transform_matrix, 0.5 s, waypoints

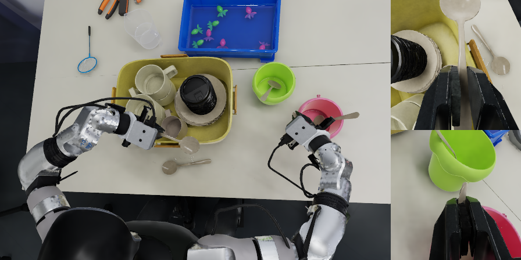R 308 -327 115, 76 36 -55, 62 -66 42, 7. L 252 16 206, -8 -54 -84, -90 41 -18, 9. Camera 149 -200 874, 16 18 -97, 1 -98 -18
right matrix: 0.213 0.620 0.755 0.308 0.660 -0.662 0.357 -0.327 0.721 0.422 -0.550 0.115; gripper: 0.007
left matrix: -0.436 -0.896 -0.078 0.252 -0.739 0.406 -0.537 0.016 0.513 -0.177 -0.840 0.206; gripper: 0.009

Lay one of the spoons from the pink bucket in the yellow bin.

right matrix: 0.211 0.619 0.756 0.309 0.658 -0.662 0.358 -0.327 0.723 0.422 -0.547 0.115; gripper: 0.000
left matrix: -0.502 -0.862 0.067 0.305 -0.825 0.454 -0.337 -0.003 0.260 -0.224 -0.939 0.180; gripper: 0.000
